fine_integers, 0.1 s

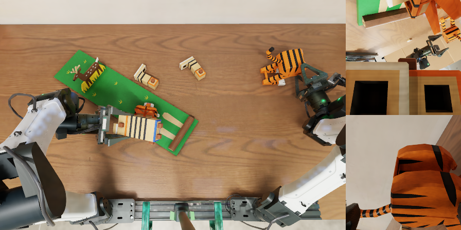R 445 -421 123, 95 30 -4, 6 -31 -95, 92. L 247 162 161, 7 -91 -42, 90 -12 42, 63. Camera 65 33 784, 33 -1 -95, -1 -100 0
44498,-42087,12283,-15611,7973,-11985,9155,24727,16166,16097,17167,11365,-6434,6337

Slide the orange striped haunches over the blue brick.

46809,-42195,10601,-15368,8852,-11868,9202,24734,16168,16094,17169,11362,-6429,2286
